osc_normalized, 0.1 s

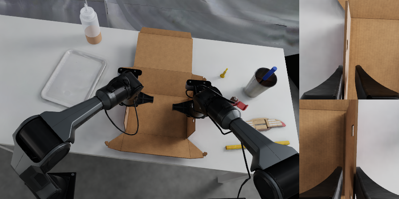R 321 -135 94, 22 -2 -97, 6 -100 3, 15. L 327 100 90, 20 6 -98, 6 -100 -5, 15. Camera -2 14 851, 42 2 -91, 14 -99 5

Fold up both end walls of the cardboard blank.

[0.003, -0.014, -0.001, 0.007, 0.001, -0.005, 0.90, 0.001, 0.011, 0.000, -0.006, -0.001, -0.004, 0.88]
